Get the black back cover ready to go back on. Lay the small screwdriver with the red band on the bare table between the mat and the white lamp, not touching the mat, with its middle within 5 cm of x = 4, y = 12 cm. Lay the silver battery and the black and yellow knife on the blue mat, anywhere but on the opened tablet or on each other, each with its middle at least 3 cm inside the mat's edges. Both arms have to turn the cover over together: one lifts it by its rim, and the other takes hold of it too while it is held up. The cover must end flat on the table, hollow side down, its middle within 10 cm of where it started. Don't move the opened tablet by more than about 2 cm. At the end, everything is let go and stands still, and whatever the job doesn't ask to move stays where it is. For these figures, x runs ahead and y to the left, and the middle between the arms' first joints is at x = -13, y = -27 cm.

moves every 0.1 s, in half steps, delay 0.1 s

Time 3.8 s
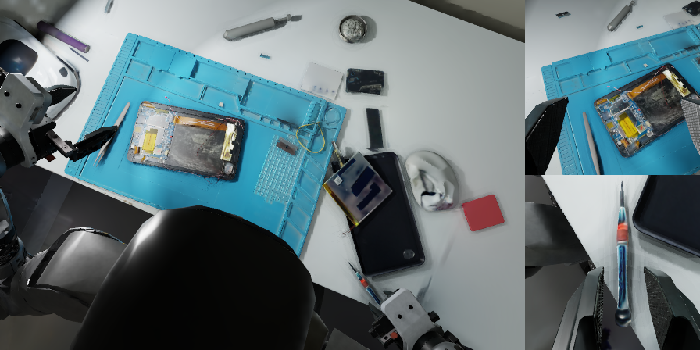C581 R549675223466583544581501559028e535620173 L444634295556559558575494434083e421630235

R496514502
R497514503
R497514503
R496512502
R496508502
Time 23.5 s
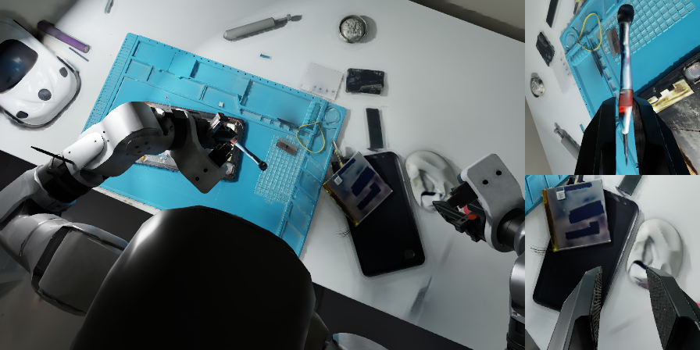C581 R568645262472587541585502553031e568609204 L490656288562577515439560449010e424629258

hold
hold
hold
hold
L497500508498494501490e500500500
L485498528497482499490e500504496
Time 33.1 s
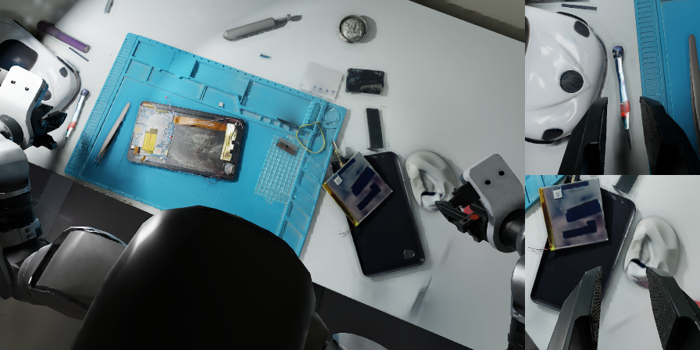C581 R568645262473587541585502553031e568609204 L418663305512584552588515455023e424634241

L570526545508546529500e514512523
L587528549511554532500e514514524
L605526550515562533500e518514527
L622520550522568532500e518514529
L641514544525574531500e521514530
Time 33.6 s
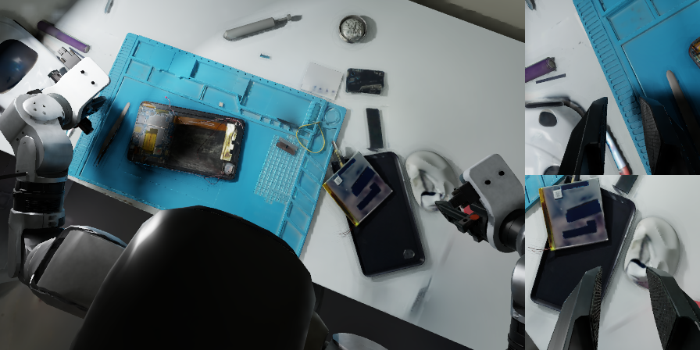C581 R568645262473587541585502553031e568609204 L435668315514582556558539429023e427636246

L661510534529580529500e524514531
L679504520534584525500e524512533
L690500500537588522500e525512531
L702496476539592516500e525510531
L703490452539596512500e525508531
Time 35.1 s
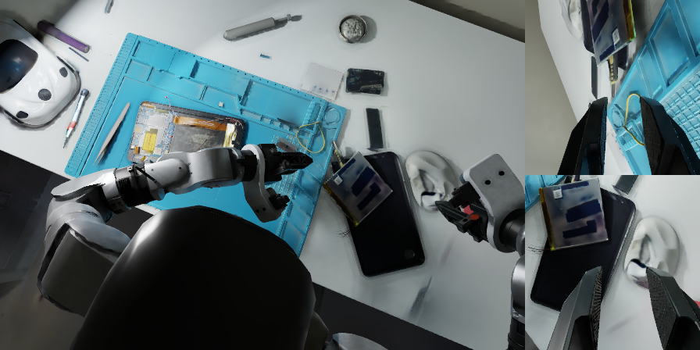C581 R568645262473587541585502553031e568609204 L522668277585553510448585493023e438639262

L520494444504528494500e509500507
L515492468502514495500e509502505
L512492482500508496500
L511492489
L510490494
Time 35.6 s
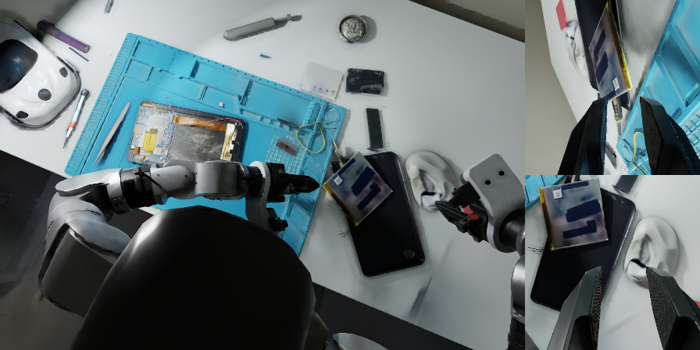C581 R568645262473587541585502553031e568609204 L523669271586552502448586500023e439639263

L510492492
L510490492
L508492493
L507494495
L504496498
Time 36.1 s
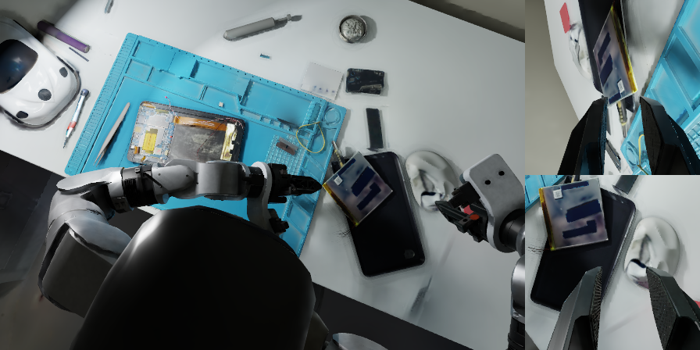C581 R568645262473587541585502553031e568609204 L524668270586551501449586501023e439639263

hold
hold
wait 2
L508508499
L514514498
L515520500
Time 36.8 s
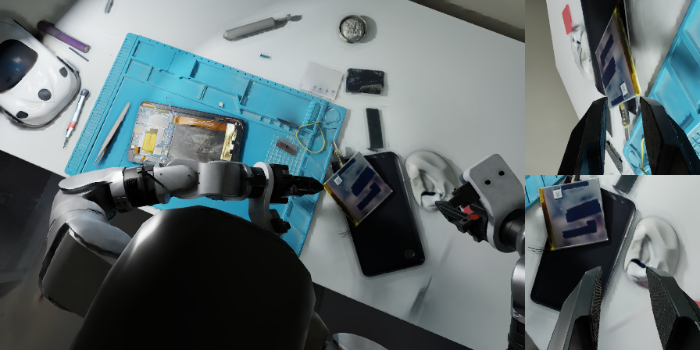C581 R568645262473587541585502553031e568609204 L526668269587550499450587500023e441640264

L513520501
L513518501
L509514501
L507514501
L510512503
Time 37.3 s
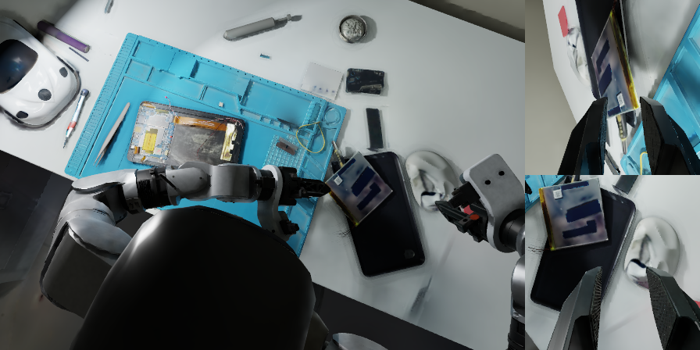C581 R568645262473587541585502553031e568609204 L528671269586551500449586501023e444641263

L512510502
L510510503
L509510501
L509510501
L508508503
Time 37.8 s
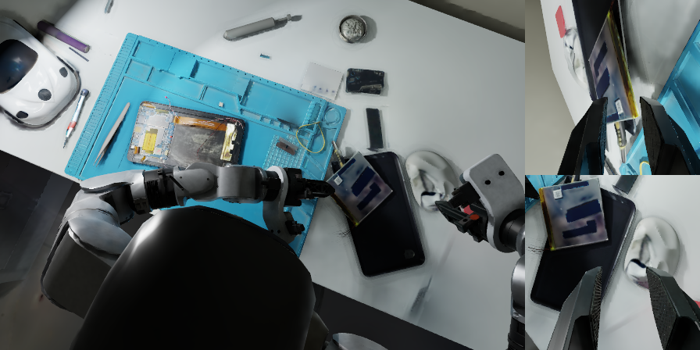C581 R568645262473587541585502553031e568609204 L531673269586551500449586501023e446642263

L505506502
L505506502
L507506501
L508506503
L507506501
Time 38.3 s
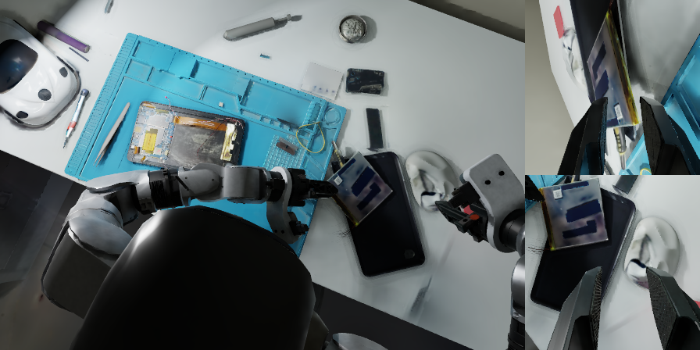C581 R568645262473587541585502553031e568609204 L532674269586551500449586501023e448642263

L507506501
L509506501
L510506503
L510506503
L505504502
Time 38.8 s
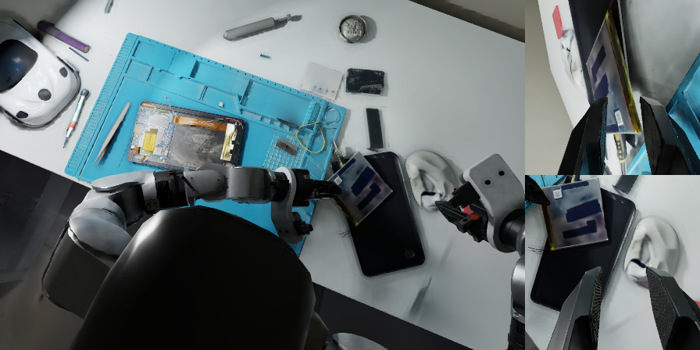C581 R568645262473587541585502553031e568609204 L534675269586551500449586501023e449643264

L503502501
hold
hold
hold
L501496502502500499477
L500492500500500500477
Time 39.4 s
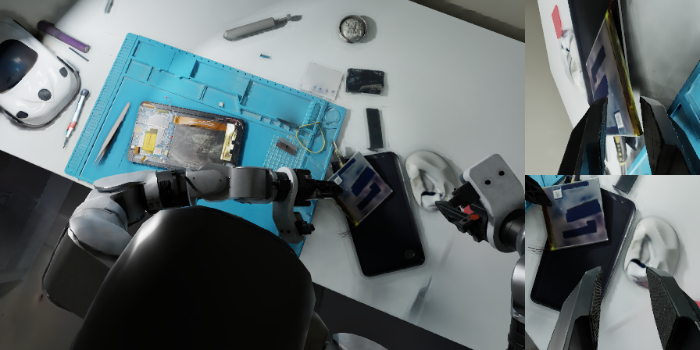C581 R568645262473587541585502553031e568609204 L534675269586551500449586501011e450643264

L502480499499500498489
L496480502497500499492
L494474502498502494493
L494468502497502493493
L494464502496502491493
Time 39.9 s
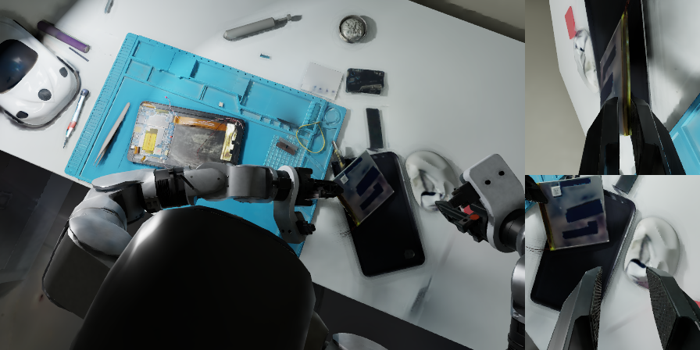C581 R568645262473587541585501553031e568609204 L535670269588547499453588501006e449642264

L496462502495504489494
L494464500496504491495
L496472502497502493500
L487478501498504494500
L475490502498508496496
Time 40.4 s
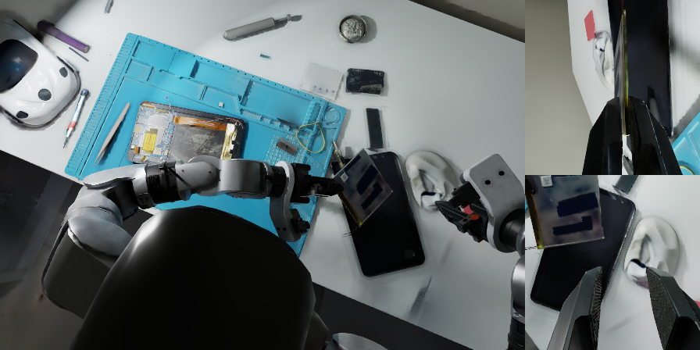C581 R568645262473587541585501553031e568609204 L534664269591542496458591501004e446641266

L468490500498512496496
L470486499498512494496
L468486500498512496496
L468486500498512496496
L476486499498510496496
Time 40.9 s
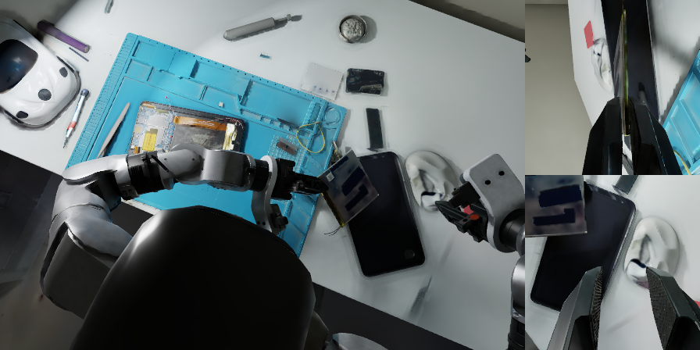C581 R568645262473587541585501553031e568609204 L526664269590542488458591504004e441637268

L477488501498508496496
L475490502498510496496
L467492503499510498496
L465494504499510498496
L467492505499510498496
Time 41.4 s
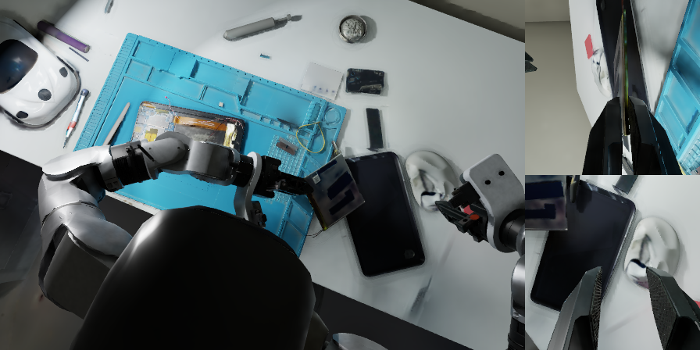C581 R568645262473587541585501553031e568609204 L520663268589542480459591508004e436633269

L467494503497510499496
L466494505497510499496
L466494507499510498496
L477492507499506498496
L477494507499506498496
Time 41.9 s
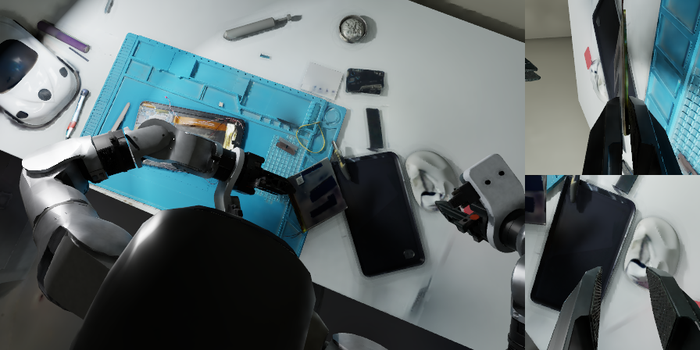C581 R568645262473587541585501553031e568609204 L513663268587541472460591510004e433629271

L473496507499508498496
L464498508500508500496
L467498509500508500496
L470496510502508499496
L473498509502506499496
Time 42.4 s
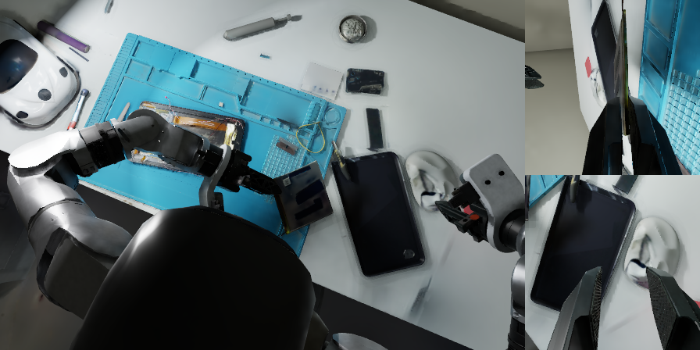C581 R568645262473587541585501553031e568609204 L507663267585540465462591513004e431626272

L473498509502506499496
L476496510500504500496
L478498509501504502496
L480496510
L482496509502502499496
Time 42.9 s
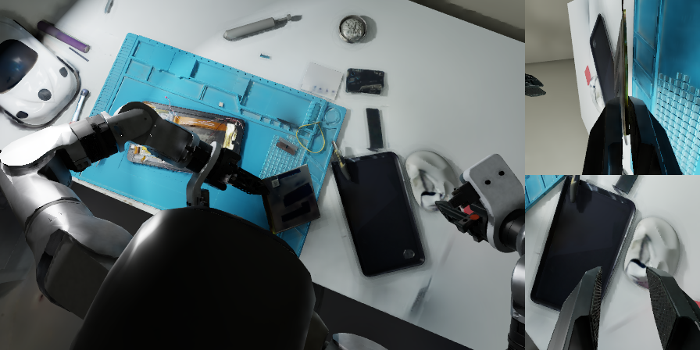C581 R568645262473587541585501553031e568609204 L503663267582541461462591515004e430624272

L487496512
L489502509
L492504512500498500496
L492506512
L491508510
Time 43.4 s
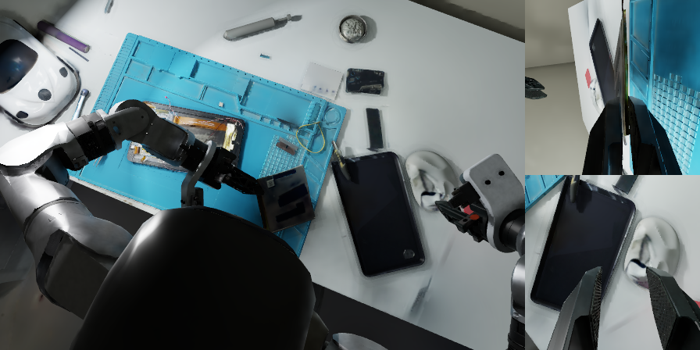C581 R568645262473587541585501553031e568609204 L501664268582541460463591516004e429623272

L495506509500500500496
L494506507
L493506505
L494506507
L493508505
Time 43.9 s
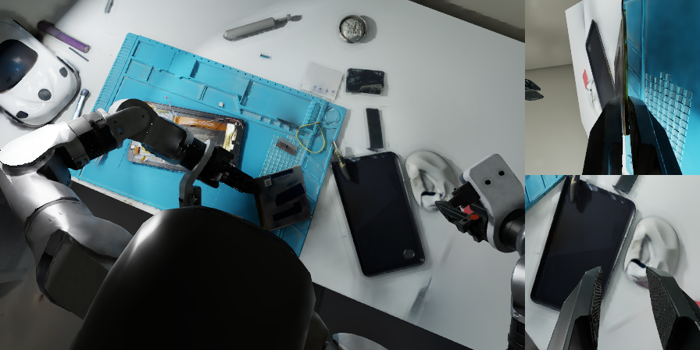C581 R568645262473587541585501553031e568609204 L500665268581541459463591517004e430624272

L493508505498500501496
L492508506
L493508505
L494506507
L496502506
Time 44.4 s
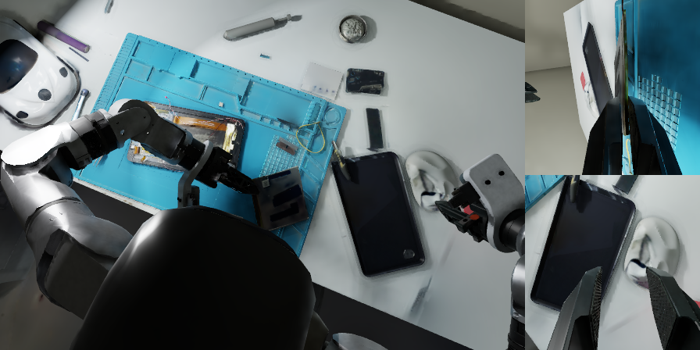C581 R568645262473587541585501553031e568609204 L499667268581541458463591517004e430624272

L496500506
L498500505
L498500505
L498500505
L497498503
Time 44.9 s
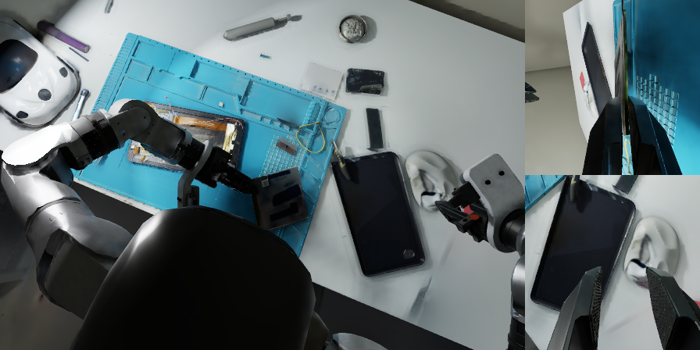C581 R568645262473587541585501553031e568609204 L499667268581541458463591517004e430624272

L499498503
L499498503
L500498504
hold
hold
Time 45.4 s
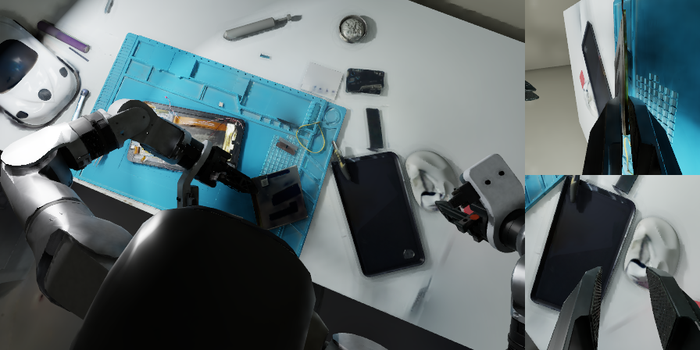C581 R568645262473587541585501553031e568609204 L499667268581541458463591516004e430624272

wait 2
L502512499507500512520
L502524499514500524520
L504532498520502533515
L503534497519502536500
L497530497514502529500
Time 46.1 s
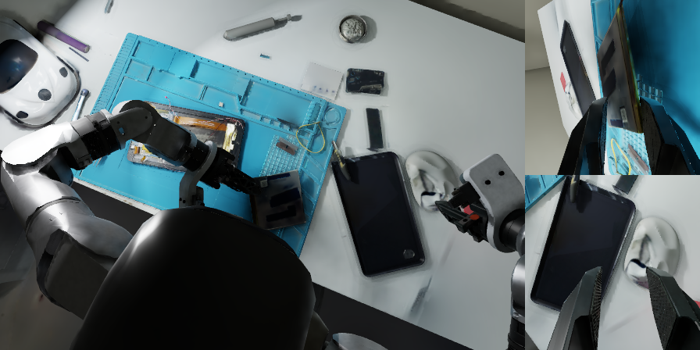C581 R568645262473587541585501553031e568609204 L499671269574555462450583524023e430624273

L491522499508500520500
L483512505505500511500
L476504510502502506500
L477492512
L477484512
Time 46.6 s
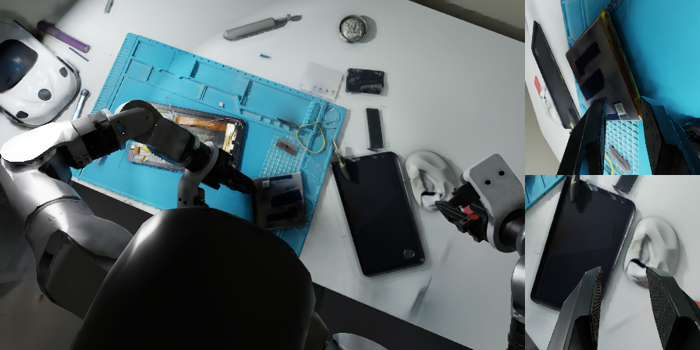C581 R568645262473587541585501553031e568609204 L495674270567565465441576527023e430622273

L481476512
L486472508
L488470507
L489476505
L489476505
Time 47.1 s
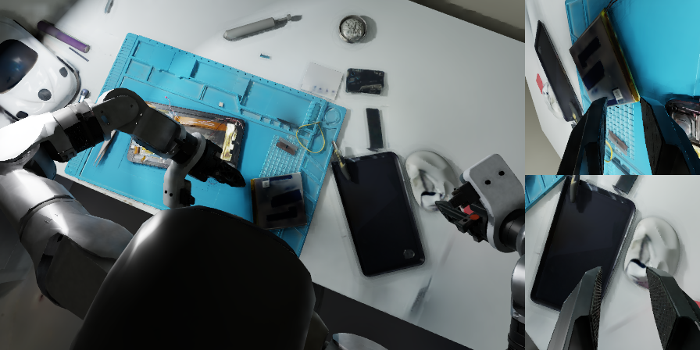C581 R568645262473587541585501553031e568609204 L491669272567566465440575528023e427618274

L488474507
L487470510
L487470510
L486470508
L486470508
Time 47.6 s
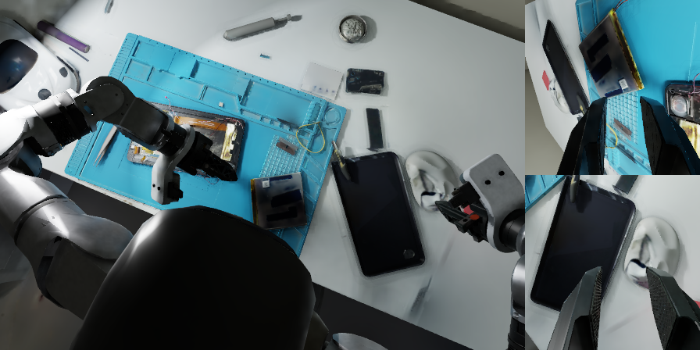C581 R568645262473587541585501553031e568609204 L488663274567566465440575528023e425613274

L488472507
L493482505
L497492503
hold
hold
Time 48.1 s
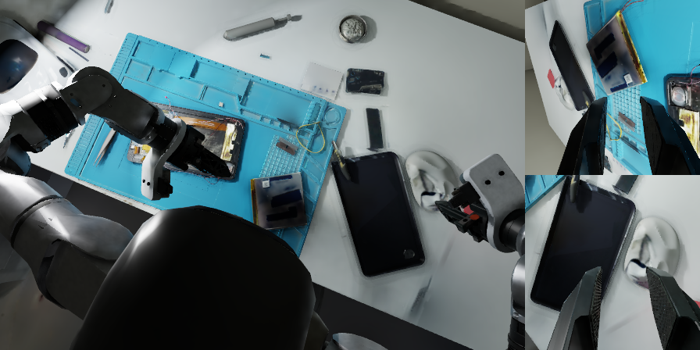C581 R568645262473587541585501553031e568609204 L486659275567565465441576528023e424610273

L500500504
L500500504
hold
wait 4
R483514522505506502500
R469528545509510505500
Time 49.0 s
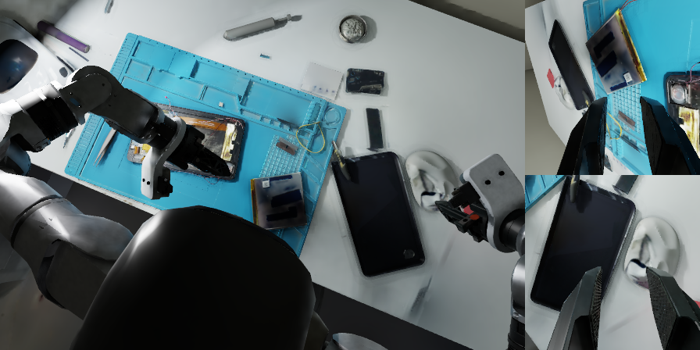C581 R568645264473586543585501552031e567611205 L486659275567566465441575528023e424610273

R459538558509514507500
R454546551509516505500
R450548546509516505500
R455542542508514503500
R450538531510516503500
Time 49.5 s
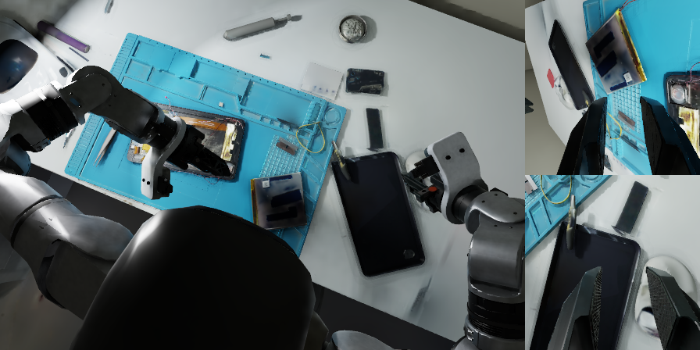C581 R557654276473580554591502542031e564622211 L486659275567566465441575528023e424610273

R441540520512516502500
R440536512512514502500
R464520508508508499500
R471516503506506500500
R467518498506506500500
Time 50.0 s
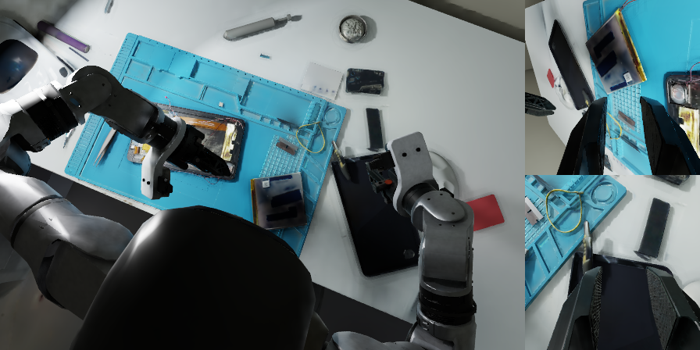C581 R548660279477576561594502533031e557633213 L486659275567566465441575528023e424610273

R460520497505506502500
R466514497506504498500
R471512497504502498500
R473510498
R474508500503500501500
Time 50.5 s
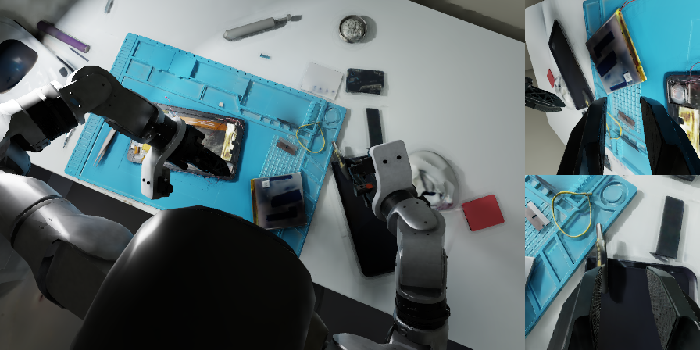C581 R542664279480573565596501528031e551638211 L486659275567566465441575528023e424610273

R476508499
R475508497503500501500
R477508496
R475508497503498501500
R480502499
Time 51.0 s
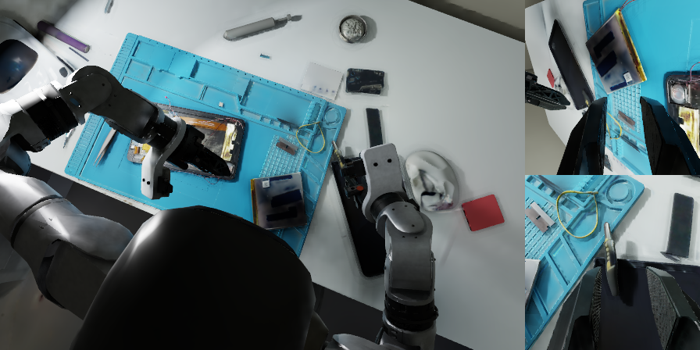C581 R540666279481573566597501526031e548639210 L486659275567566465441575528023e424610273

R483500501
R485500500
R485500500
R485500500
R485500500
R489500500
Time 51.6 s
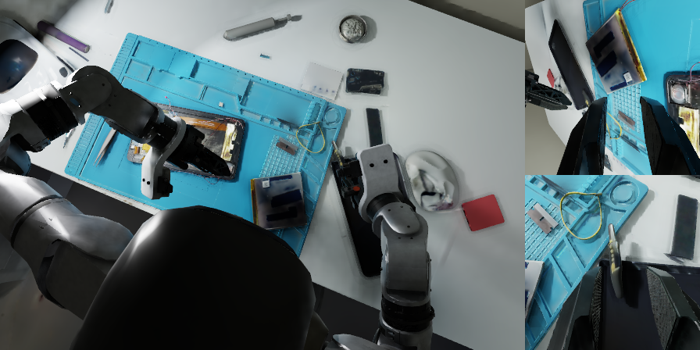C581 R538666279481572567596501527031e548640210 L486659275567566465441575528023e424610273

R494500500
hold
hold
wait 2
R497516508500494500500
R495528515500488500500
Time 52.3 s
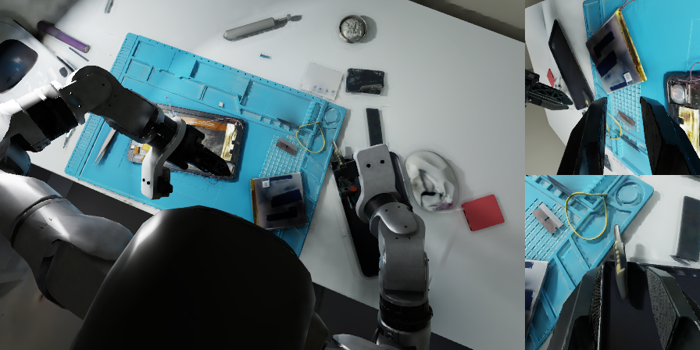C581 R537666279480572567596501528031e548640210 L486659275567566465441575528023e424610273

R496536517500486500500
R498530516500488500500
R498520512500492500500
R500518506
R501516502
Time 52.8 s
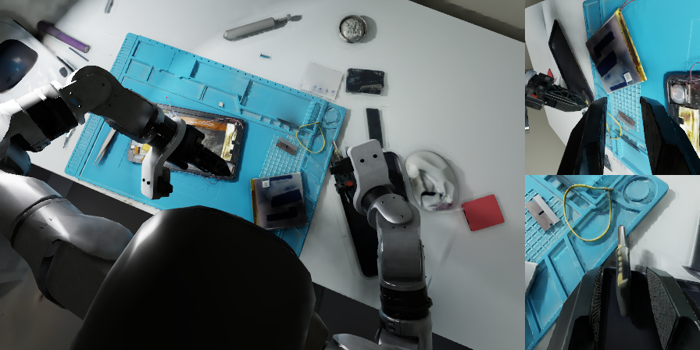C581 R536672282475572565594501535031e548639211 L486659275567566465441575528023e424610273

R503516501
R503516501
R503514501
R500514500
R500512500
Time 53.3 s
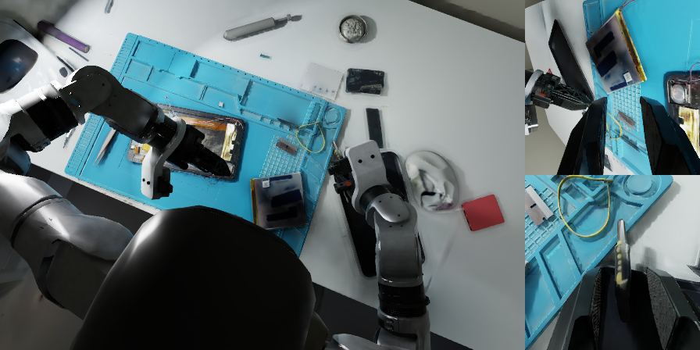C581 R536675282475572565594501535031e548640211 L486659275567566465441575528023e424610273

R502508499
R502504499
hold
hold
R502502499500498500469
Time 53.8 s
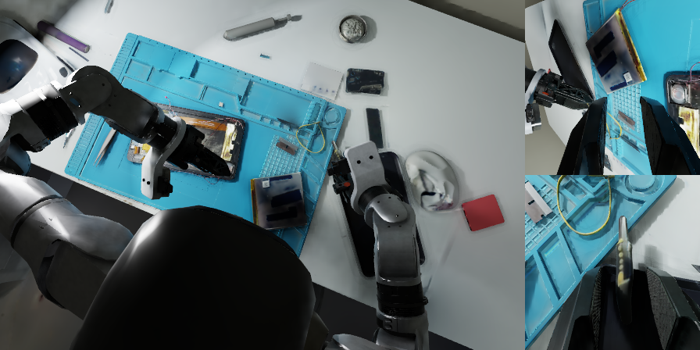C581 R536676282474572565593501536031e548640210 L486659275567566465441575528023e424610273

R502502499500498500469
R502500499500498500483
R502500499500500500489
R502500499500500500489
R500500500500500500489
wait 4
R502484499
R502468499
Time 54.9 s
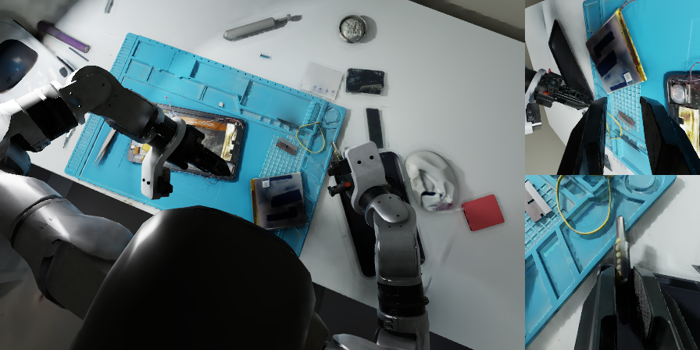C581 R537676282474572565593501536012e548640211 L486659275567566465441575528023e424610273

R474452504500490500490
R444444510501480502490
R419462507499470503490
R408480503499468503490
R416492502499470503490
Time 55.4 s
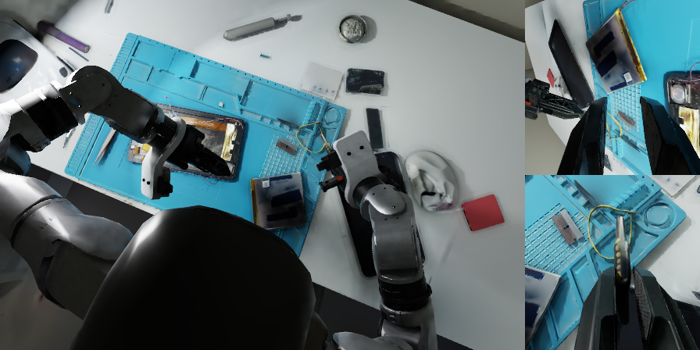C581 R527667284467572561588500548012e549639217 L486659275567566465441575528023e424610273

R419496503499470503490
R415500504499468503490
R422502506498470501490
R430510503498474501490
R437514504500476500490
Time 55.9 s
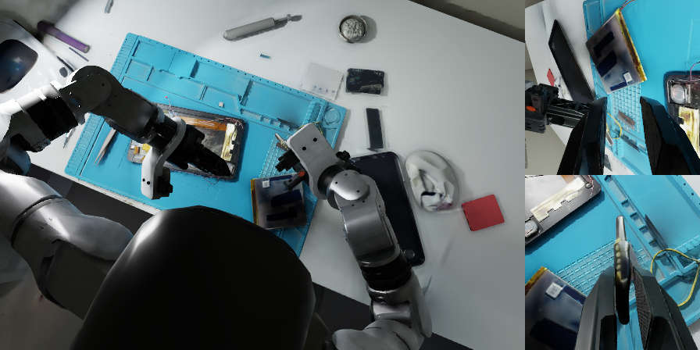C581 R511667285454572552575501566012e548639224 L486659275567566465441575528023e424610273

R444514506500480500490
R459510506502484499490
R479514502500492500490
R488516503
R493518505
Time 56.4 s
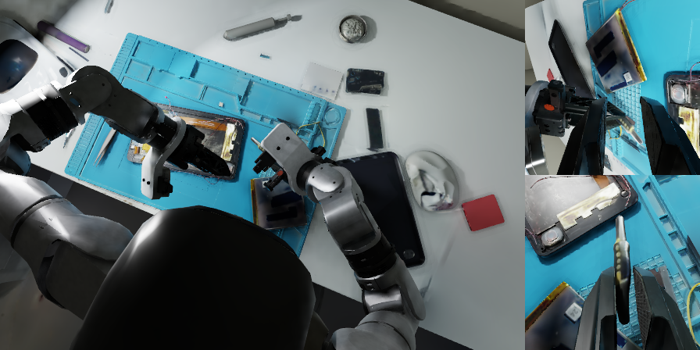C581 R504671285449573547569502573012e546639227 L486659275567566465441575528023e424610273

R493512505
R495508504
R494508502
R494510502
R495510504
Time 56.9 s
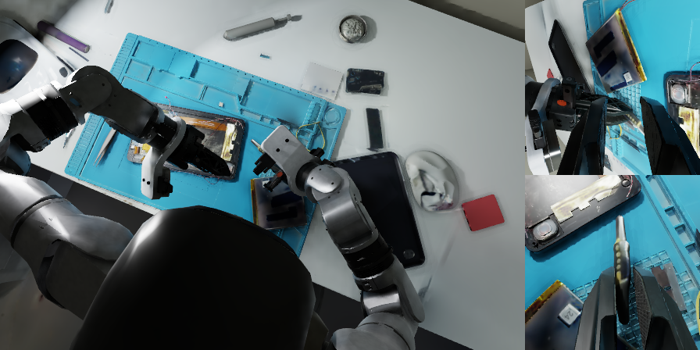C581 R504674285449573546569502573012e545640226 L486659275567566465441575528023e424610273

R495508504
R495506504
R493502503
R494500502
R496500502
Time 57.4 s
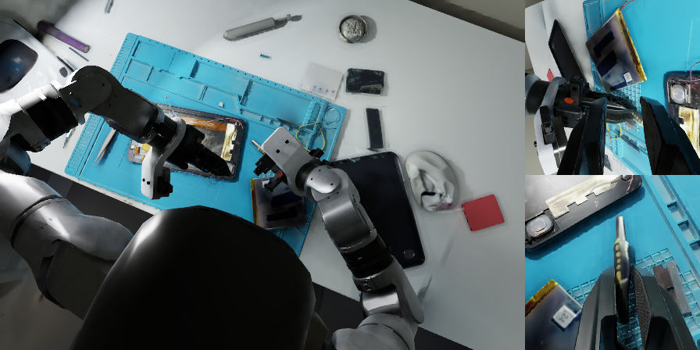C581 R504676285449572547568501573012e545640226 L486659275567566465441575528023e424610273

R496500502
R496500502
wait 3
R498500501500498500514
R498500501500500500510
R500500500500500500507
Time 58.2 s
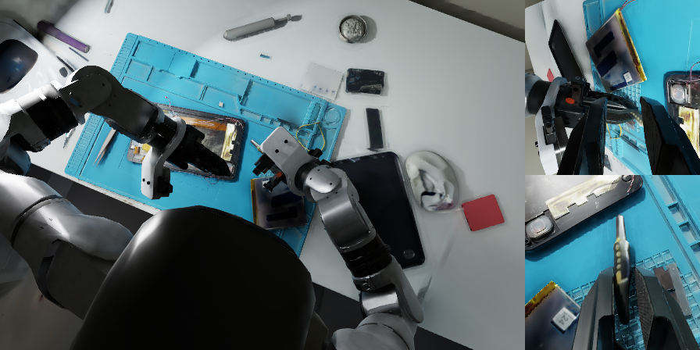C581 R504677285449573546568502573021e545640226 L486659275567566465441575528023e424610273

R499496503
R499496503
R501496502
hold
hold
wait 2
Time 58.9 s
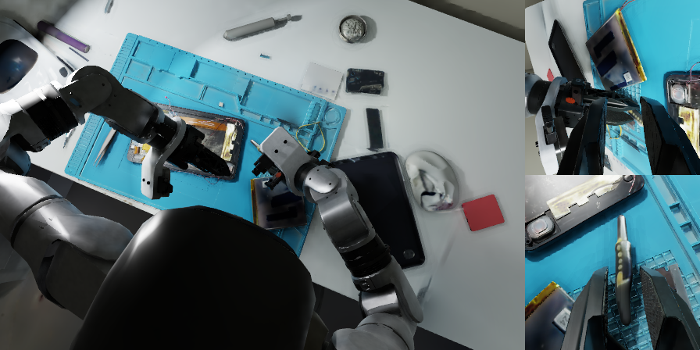C581 R504676285449572546568501573021e546640226 L486659275567566465441575528023e424610273

hold
R498482501
R498464501
R521452476498488494500
R539450454495478487500
R552466438493472483500
R549480435493470483500
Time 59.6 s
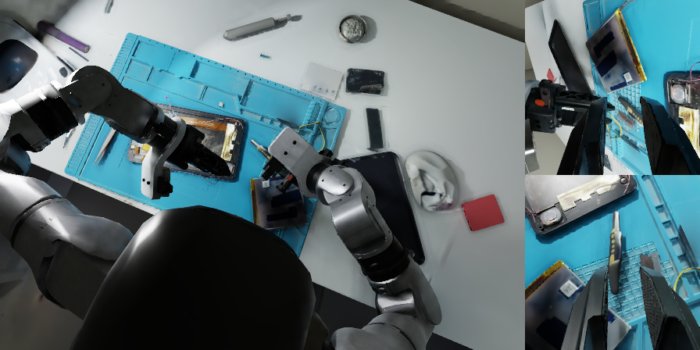C581 R511667280451576542561496579021e552635226 L486659275567566465441575528023e424610273

R541492447493474488500
R539496447493472488500
R542502444492470486500
R542502450494474485500
R539502447495472487500
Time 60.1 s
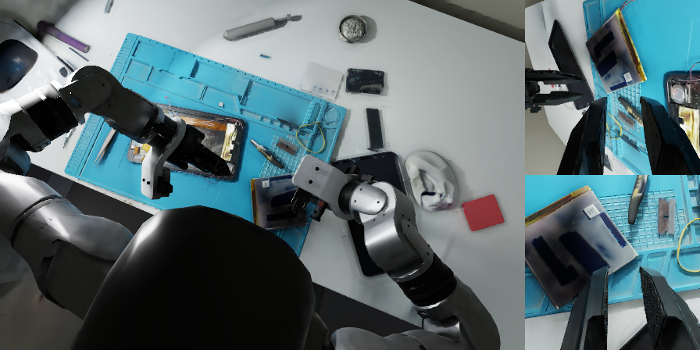C581 R522666268453584527542494590021e562625219 L486659275567566465441575528023e424610273

R547502446496472484500
R549504452495476483500
R546502453496474484500
R552504448495472483500
R553506450495476483500
